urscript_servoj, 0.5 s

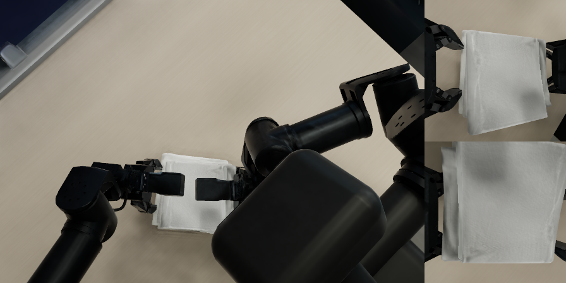R joints -8 -30 62 -112 -75 67 -57, 158 -42 21, 13 13 -98, 70 -71 0, 84. L joints -53 38 -99 -93 -12 6 -59, 308 88 44, -23 -19 -95, -64 77 0, 84. Camera 158 44 1168, 12 -12 -99, -70 -71 0
servoj([-0.1458, -0.5288, 1.0823, -1.9633, -1.3146, 1.1732, -0.9977]) # right
rq_move(55) # right
servoj([-0.9302, 0.6634, -1.7198, -1.6267, -0.2162, 0.1008, -1.0350]) # left
rq_move(55) # left

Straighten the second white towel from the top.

servoj([-0.1248, -0.6201, 1.0598, -2.1307, -1.3585, 1.1738, -1.0325]) # right
servoj([-0.9279, 0.6644, -1.7218, -1.6279, -0.2171, 0.0982, -1.0356]) # left
